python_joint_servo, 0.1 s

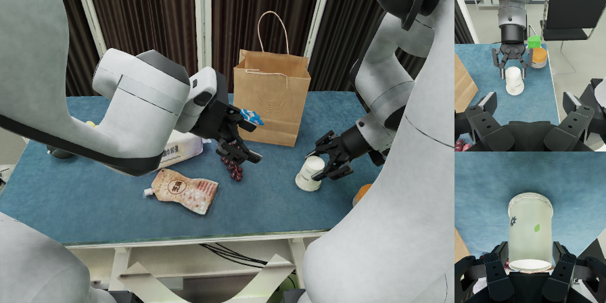R joints 13 14 -36 -146 53 119 -25, 366 -284 72, -4 66 -75, -100 -6 0, 59. L joints -25 -21 -13 -160 -96 138 82, 299 -99 239, 4 -82 -57, -100 -6 1, 85. Camera -132 -22 692, 67 -3 -75, -2 -100 2
right.servo_j([0.221, 0.242, -0.620, -2.540, 0.932, 2.082, -0.430])
right.gripper.move(0.059)
left.servo_j([-0.432, -0.358, -0.228, -2.785, -1.667, 2.403, 1.432])
left.gripper.move(0.085)

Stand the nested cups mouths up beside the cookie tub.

right.servo_j([0.215, 0.258, -0.611, -2.535, 0.953, 2.078, -0.449])
right.gripper.move(0.058)
